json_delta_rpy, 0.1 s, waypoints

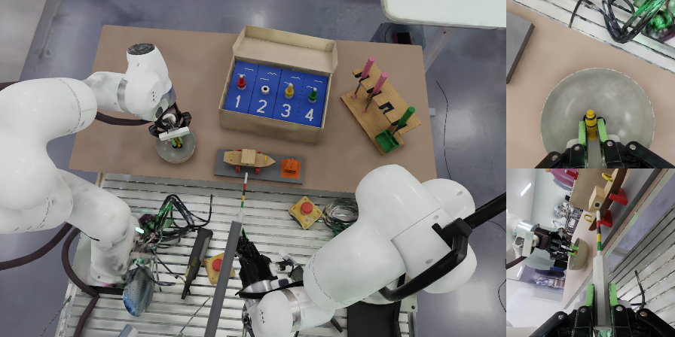R -5 18 66, 90 38 -24, -2 -50 -87, 19. L 278 242 43, -26 -14 -96, -49 87 0, 12. Camera -248 -25 1162, 37 1 -93, 8 -100 1

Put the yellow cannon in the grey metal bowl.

{"right": {"position": {"x": 1.1, "y": -0.3, "z": 0.0}, "rotation": {"roll": -0.5, "pitch": 0.1, "yaw": 0.6}, "grip": 0.00}, "left": {"position": {"x": -0.3, "y": 0.0, "z": -9.4}, "rotation": {"roll": -0.1, "pitch": 0.0, "yaw": 0.0}, "grip": 0.00}}
